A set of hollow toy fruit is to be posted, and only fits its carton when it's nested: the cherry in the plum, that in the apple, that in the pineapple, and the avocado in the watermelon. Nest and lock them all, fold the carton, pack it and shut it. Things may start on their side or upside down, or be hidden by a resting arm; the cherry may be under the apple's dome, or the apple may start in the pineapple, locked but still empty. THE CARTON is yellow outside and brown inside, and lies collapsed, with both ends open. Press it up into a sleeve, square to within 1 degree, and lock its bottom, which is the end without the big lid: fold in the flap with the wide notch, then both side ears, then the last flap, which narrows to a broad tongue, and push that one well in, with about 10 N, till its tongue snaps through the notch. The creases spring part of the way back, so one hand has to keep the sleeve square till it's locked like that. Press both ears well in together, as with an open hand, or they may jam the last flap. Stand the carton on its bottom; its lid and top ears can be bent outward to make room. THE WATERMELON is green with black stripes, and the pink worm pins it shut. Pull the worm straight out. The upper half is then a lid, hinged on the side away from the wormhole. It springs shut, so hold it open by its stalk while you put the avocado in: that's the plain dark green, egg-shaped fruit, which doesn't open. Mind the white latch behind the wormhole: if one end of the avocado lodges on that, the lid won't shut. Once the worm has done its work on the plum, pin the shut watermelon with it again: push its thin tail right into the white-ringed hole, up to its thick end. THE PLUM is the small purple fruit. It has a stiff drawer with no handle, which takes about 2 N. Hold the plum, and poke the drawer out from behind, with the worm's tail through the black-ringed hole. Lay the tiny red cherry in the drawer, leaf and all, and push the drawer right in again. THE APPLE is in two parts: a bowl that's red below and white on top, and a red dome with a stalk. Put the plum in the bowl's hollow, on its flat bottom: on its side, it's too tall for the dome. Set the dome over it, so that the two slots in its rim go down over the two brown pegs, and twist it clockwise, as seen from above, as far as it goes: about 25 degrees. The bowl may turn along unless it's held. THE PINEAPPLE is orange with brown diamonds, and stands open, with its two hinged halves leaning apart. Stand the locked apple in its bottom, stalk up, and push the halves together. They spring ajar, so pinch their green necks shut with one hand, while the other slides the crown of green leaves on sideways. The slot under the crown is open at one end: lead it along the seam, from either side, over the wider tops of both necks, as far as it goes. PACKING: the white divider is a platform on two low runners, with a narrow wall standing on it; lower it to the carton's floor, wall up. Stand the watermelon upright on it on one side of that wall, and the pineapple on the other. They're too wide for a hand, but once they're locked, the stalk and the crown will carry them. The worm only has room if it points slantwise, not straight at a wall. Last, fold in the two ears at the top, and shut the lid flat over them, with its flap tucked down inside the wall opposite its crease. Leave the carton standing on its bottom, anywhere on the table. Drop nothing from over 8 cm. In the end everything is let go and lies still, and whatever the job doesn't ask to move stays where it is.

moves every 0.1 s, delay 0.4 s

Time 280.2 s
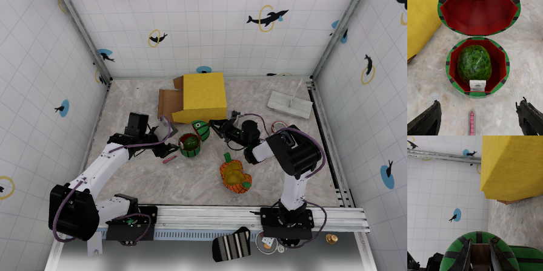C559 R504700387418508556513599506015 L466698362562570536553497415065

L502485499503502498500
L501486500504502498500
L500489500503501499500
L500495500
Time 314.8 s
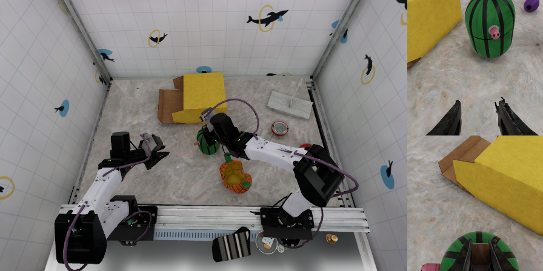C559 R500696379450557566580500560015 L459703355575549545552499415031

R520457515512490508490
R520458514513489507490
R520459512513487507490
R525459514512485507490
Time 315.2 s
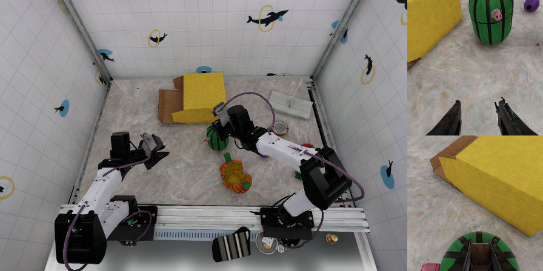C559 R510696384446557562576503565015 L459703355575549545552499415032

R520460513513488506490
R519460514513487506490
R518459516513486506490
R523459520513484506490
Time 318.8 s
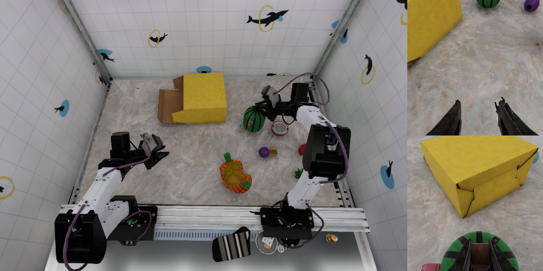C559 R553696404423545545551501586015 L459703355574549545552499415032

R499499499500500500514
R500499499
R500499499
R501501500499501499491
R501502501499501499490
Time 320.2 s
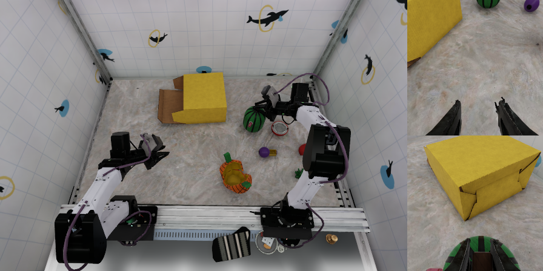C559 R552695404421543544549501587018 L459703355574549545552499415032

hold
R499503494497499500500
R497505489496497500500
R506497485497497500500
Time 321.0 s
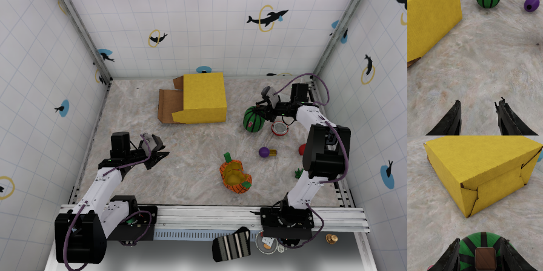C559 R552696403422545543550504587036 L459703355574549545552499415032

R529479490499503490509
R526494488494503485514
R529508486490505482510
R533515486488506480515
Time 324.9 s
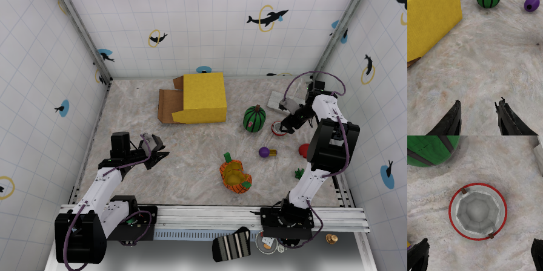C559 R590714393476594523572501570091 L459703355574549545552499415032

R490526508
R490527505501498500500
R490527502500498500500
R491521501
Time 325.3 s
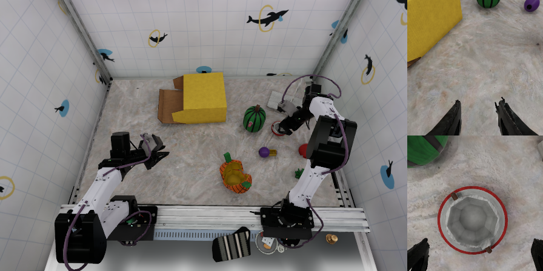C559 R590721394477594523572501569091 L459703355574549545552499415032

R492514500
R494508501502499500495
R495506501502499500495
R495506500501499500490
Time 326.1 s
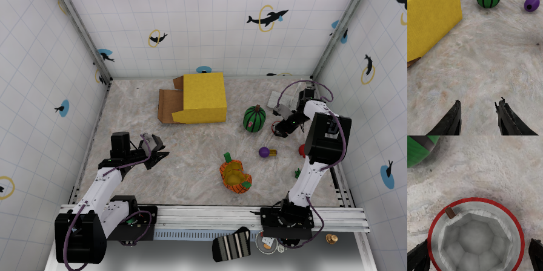C559 R588729395476595522572502569085 L459703355574549545552499415032

R497502501501499500495
R497502501501499500495
R497502501501499500495
R497502501501499500505
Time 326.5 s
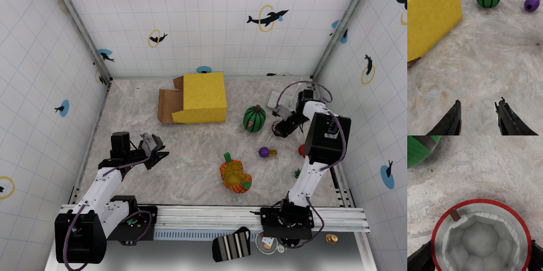C559 R588730395476595522572502570078 L459703355574549545552499415032

R498502501
R497502501
R497502501
R498502501
R497502501
R497502501
R497502501
R497502501
R496503495498499500500
R495504490496499501500
R495493490496498501500
R494481490496497501500
R493466488500495500500
R492452484502494500500
R488439472504490500500
R484433460504486500500
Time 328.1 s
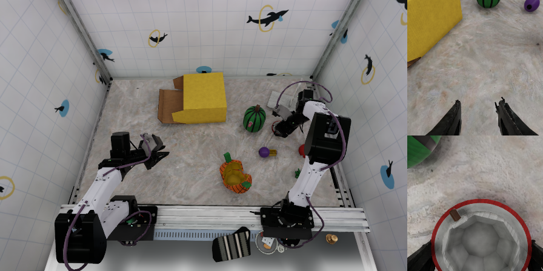C559 R588730395476595522572502570078 L459703355574549545552499415032

R474445454502482500500
R466462452498479501500
R469478461496481502500
R466485467496479503500
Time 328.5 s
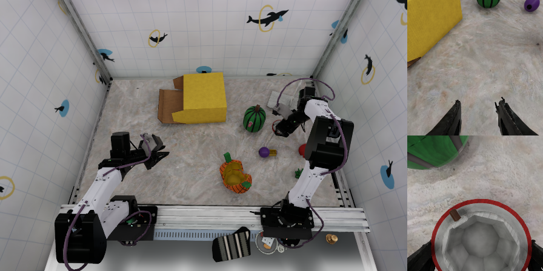C559 R586720391476595522569501573078 L459703355574549545552499415032

R463486470498477503500
R468486476499482503500
R465485477500481503500
R463486478500480503500
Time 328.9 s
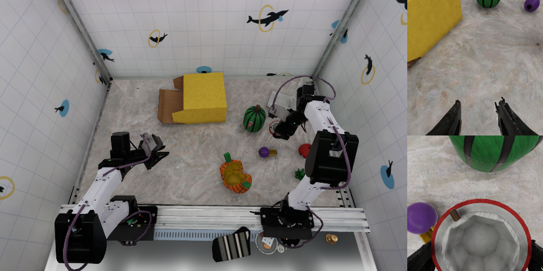C559 R578710381474595519555499583078 L459703355574549545552499415032

R468487479500482503500
R464487478499480504500
R463487477499480504500
R468487479499483503500
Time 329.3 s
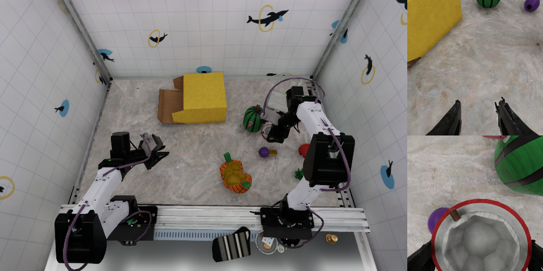C559 R568710377472595512539500592078 L459703355574549545552499415032

R464487479499481504500
R463487479499480504500
R470487481499483503500
R466490484499480504500
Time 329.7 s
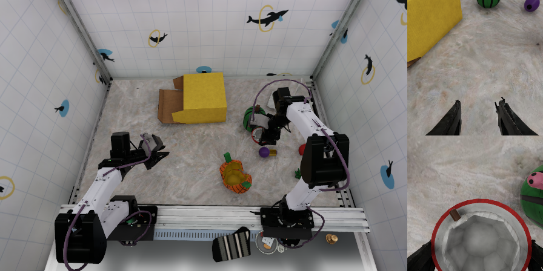C559 R557710373470595506521500598078 L459703355574549545552499415032

R464492488499478503500
R460500496499479503500
R458507501499480504500
R463510505499484504500
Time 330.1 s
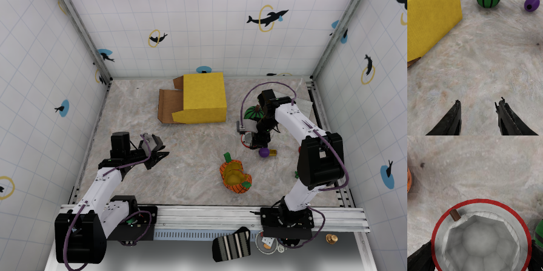C559 R546710369469595500502500600078 L459703355574549545552499415032

R467513514501487504500
R467513521502488505500
R470512522502489505500
R474511520503491505500
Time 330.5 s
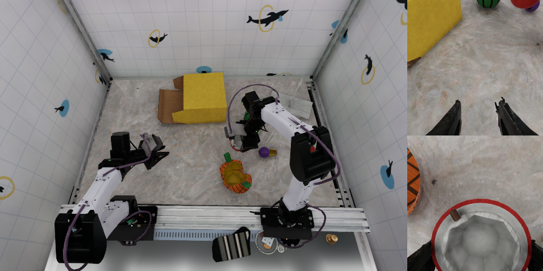C559 R535714367471595492482503598078 L459703355574549545552499415032

R479508516503493506500
R481504514503494506500
R485499512502495505500
R488499508502496505500
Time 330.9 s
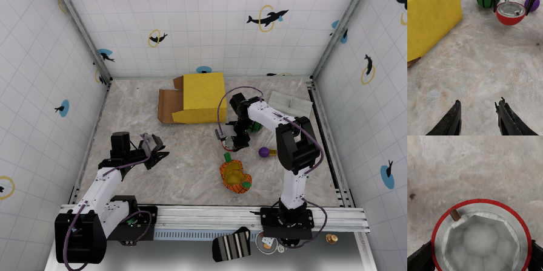C559 R526722372472595489472503596078 L459703355574549545552499415032

R491499504501496505500
R493501502500497504500
R494502499499497504500
R496503496498497503500
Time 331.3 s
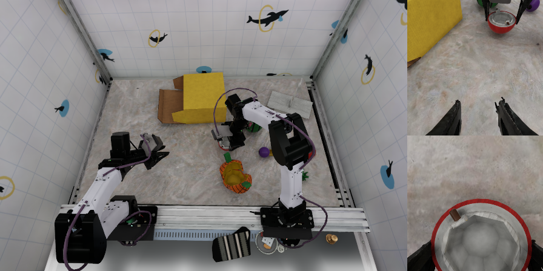C559 R523727375472595489469502595078 L459703355574549545552499415032

R497504494497497503500
R498506492496498502500
R498506491496498502500
R498503492496498502500
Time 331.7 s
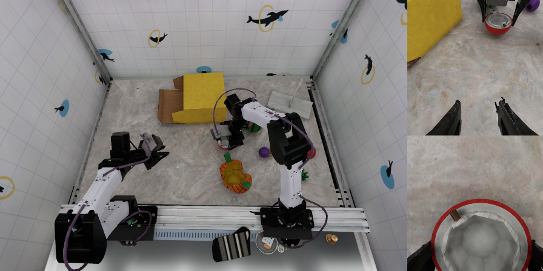C559 R522728377471595491468499595078 L459703355574549545552499415032

R497500493496498503500
R497499494497498503500
R497499494497498503500
R497499494497498503500
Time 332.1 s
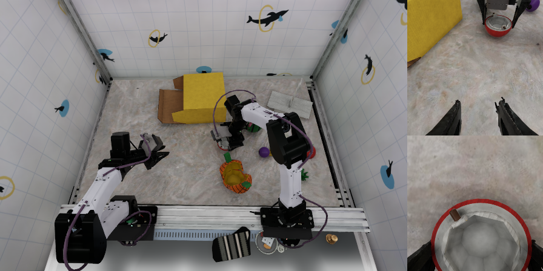C559 R522730376471595491468499595078 L459703355574549545552499415032

R497499495497498502500
R499500496497498501500
R500499497
R500499497
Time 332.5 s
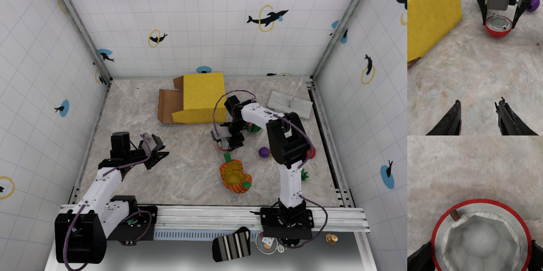C559 R522730376470595490468500595078 L459703355574549545552499415032

R501499497
R501499498
R501499498
hold
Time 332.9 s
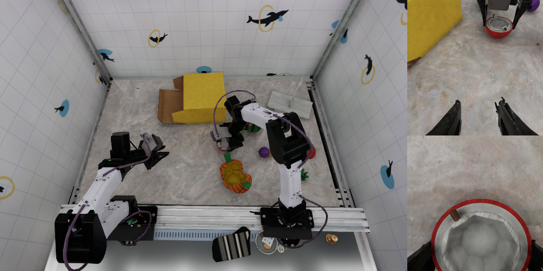C559 R521730375469594489466500594078 L459703355574549545552499415032

hold
hold
R501499502
R500499502
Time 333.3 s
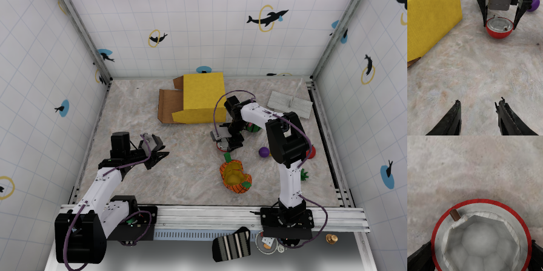C559 R521730375468594487466501594078 L459703355574549545552499415032

R500499503
R500499503
R500499503
R500499503
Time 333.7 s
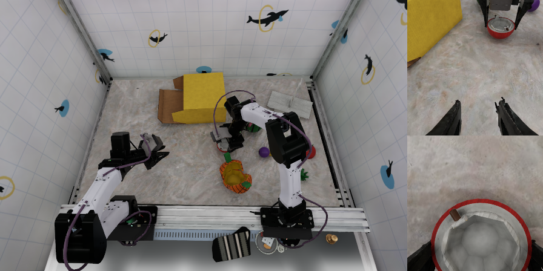C559 R522730374469594486466503594078 L459703355574549545552499415032

R500499503
R500499502
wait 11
R500500501501500500515
R500500501501500500515
R500500501501500500510
hold
hold
hold
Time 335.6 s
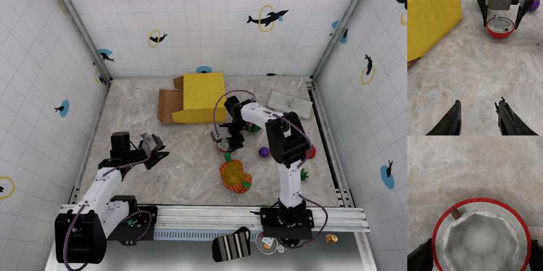C559 R522730375469594486466502594086 L459703355574549545552499415032

R503500494498500499500
R505500488495499498500
R509488489495499498500
R512476491495499498500
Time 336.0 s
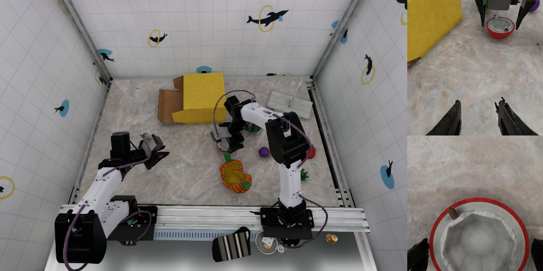C559 R522730375469594487466502594091 L459703355574549545552499415032

R514465495496502498500
R513454501498504499500
R517451504501507500500
R520452505502509501500
R527456499499515499496
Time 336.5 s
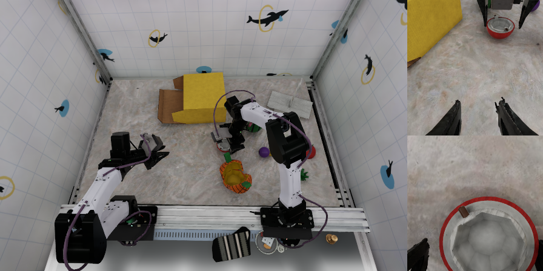C559 R523729373471594484465505594091 L459703355574549545552499415032

R531458496496521497500
R533460492494525496494
R534460491494527496500
R535463490494528496495
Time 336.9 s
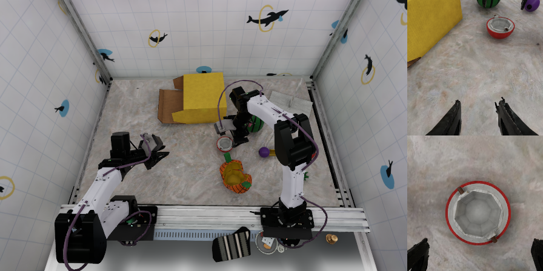C559 R526717377469594489471501596091 L459703355574549545552499415032

R537465490494529496500
R537471490494529496495
R537475490494529496500
R535481490494528497495
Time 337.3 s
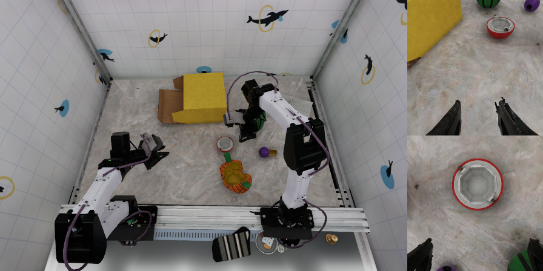C559 R536707377469595494493504600084 L459703355574549545552499415032

R533486490493528497500
R532491489493528496495
R532496487492528496500
R533500486492528496495
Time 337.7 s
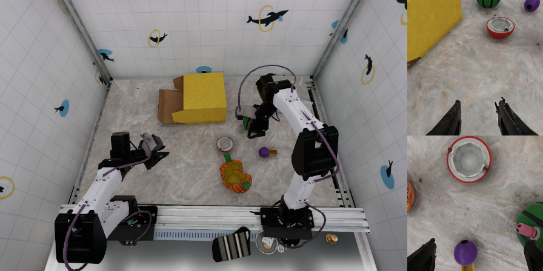C559 R547699376471596499521507598078 L459703355574549545552499415032

R534502486493529496500
R534503487493529496495
R533503489494528496500
R533503492495528496495
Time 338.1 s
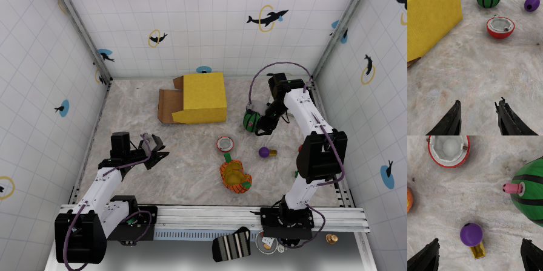C559 R555697376473596503543509590072 L459703355574549545552499415032

R533505492496528496500
R534505493496528496500
R534504495497528496500
R534504496498529496495
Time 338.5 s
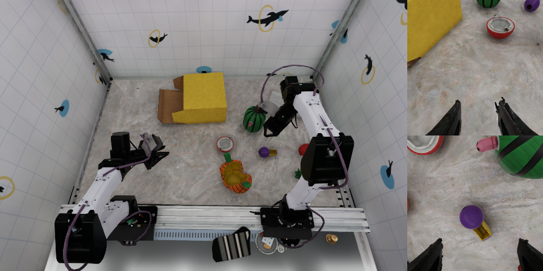C559 R566699374478598503569513572066 L459703355574549545552499415032

R533504496498529496495
R533504495498528495493
R534504497498528495500
R534504496497528495495
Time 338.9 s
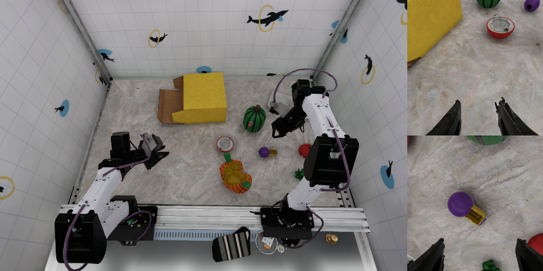C559 R576701372482598503586514550062 L459703355574549545552499415032

R535505496497528495500
R534507495497528495495
R534509495496528495500
R534511495495528496495
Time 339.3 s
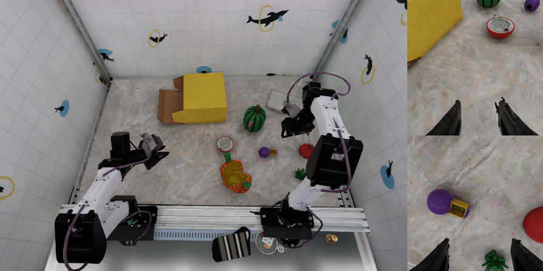C559 R586703371486599504596512524054 L459703355574549545552499415032

R535512495495529496500
R525511497495521497500
R524510498496519496500
R522508499496518497500
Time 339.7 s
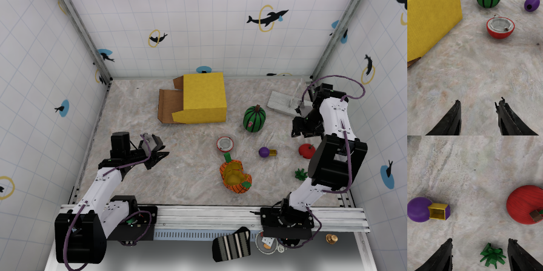C559 R596703370491599506600509498048 L459703355574549545552499415032

R524507500497518496500
R520505500497514497500
R517503502499512497495
R516502503499511497495
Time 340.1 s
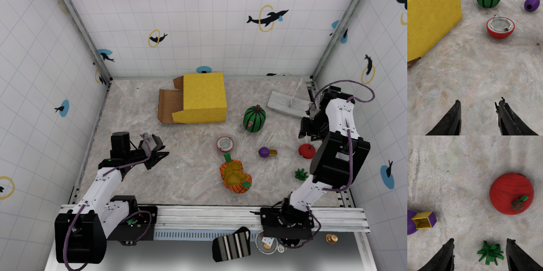C559 R602705368494600503597507478046 L459703355574549545552499415032

R517502503499511497500
R518503503498510497500
R517503502498510497500
R517503502498510497500
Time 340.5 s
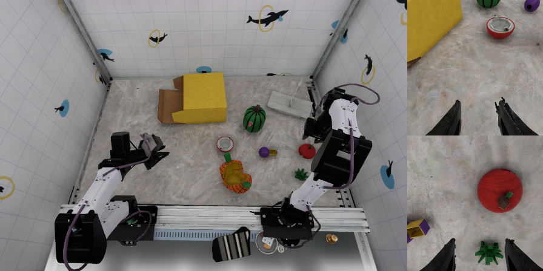C559 R607707367495600501593505464043 L459703355574549545552499415032

R515502501499509497500
R512501502499506497500
R509501502499504497500
R508501502499503497500
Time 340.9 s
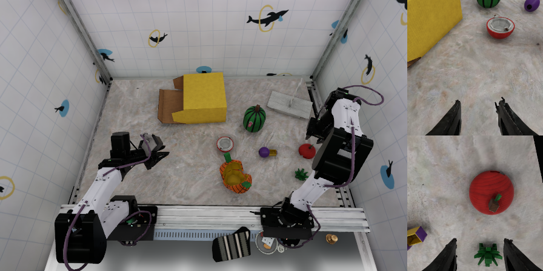C559 R610708367496600500590503456041 L459703355574549545552499415032

R508501502499503498500
R507501503500502498500
R506500502
R504500501
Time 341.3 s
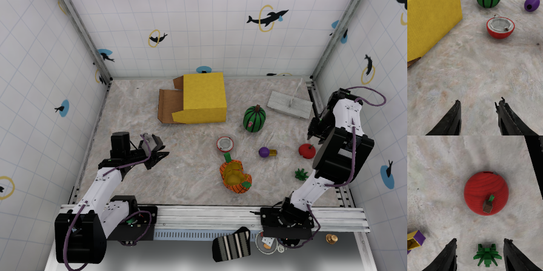C559 R612708367497600499588502452041 L459703355574549545552499415032

R503500501
hold
hold
hold
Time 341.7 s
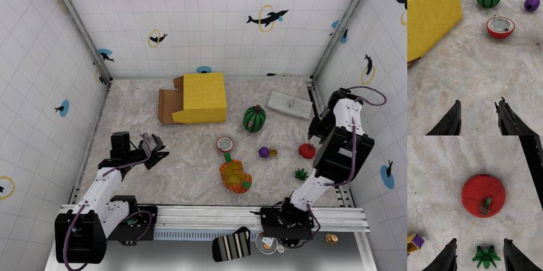C559 R613708368499600499587501451041 L459703355574549545552499415032

hold
R501503500500508500500
R502506500500516500500
R503509499500522500500
R503511498499525500500
R502513497499526501500
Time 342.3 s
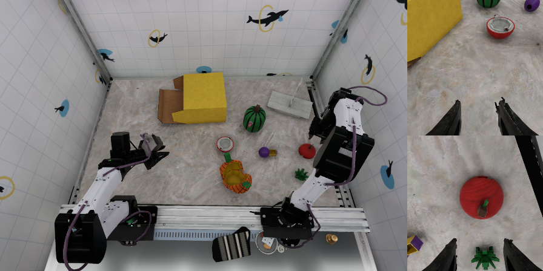C559 R614708368499600499587500450041 L459703355574549545552499415032

R501516495498527501500
R500520497499520501500
R500523499500513500500
R500524499500506500500
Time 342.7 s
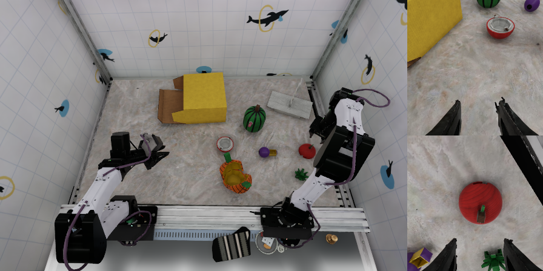C559 R615709369500600501575501434041 L459703355574549545552499415032

R499524498499503500500
R499524497
R498524496
R496524493497500501500
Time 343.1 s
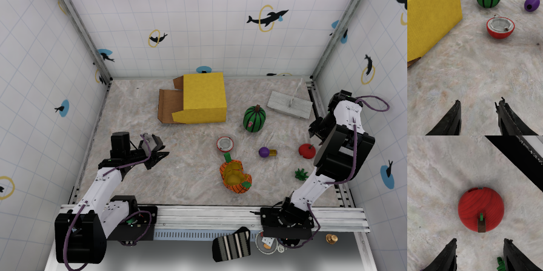C559 R616713370501600502562501421041 L459703355574549545552499415032

R495524490496500502500
R495519490497500502500
R495513491497500502500
R496508493498500501478
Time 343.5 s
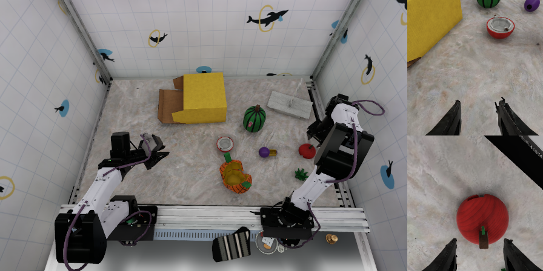C559 R617719370501600502560501420041 L459703355574549545552499415032

R496507494498500501478
R496507493498500501489
R496507493
R496505493
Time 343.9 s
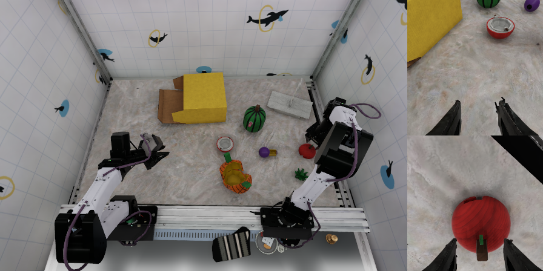C559 R616722369500600501560501420036 L459703355574549545552499415032

R497502496
R495501492497500502480
R493500488494500503480
R494487490495501503491
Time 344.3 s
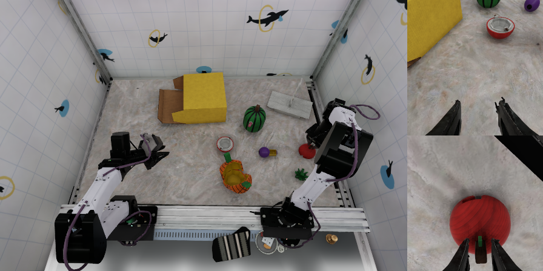C559 R616724368500600500560500420020 L459703355574549545552499415032

R495475491496502502491
R491466503498499501491
R489460519503497499491
R480469528503495499491
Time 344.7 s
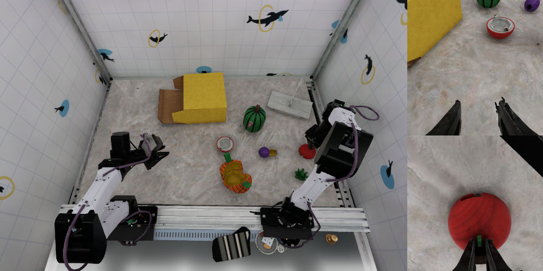C559 R616724367499600499560500420010 L459703355574549545552499415032

R470482530501493500491
R464494528498494501491
R473500518497496501491
R474500519498497501491
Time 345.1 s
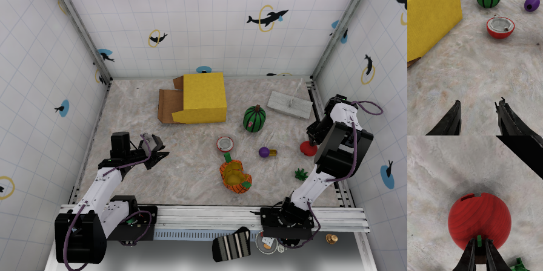C559 R615719369499600498559499419010 L459703355574549545552499415032

R474498523499497501491
R471497530499496500491
R476497521499497501491
R480499517499497501491
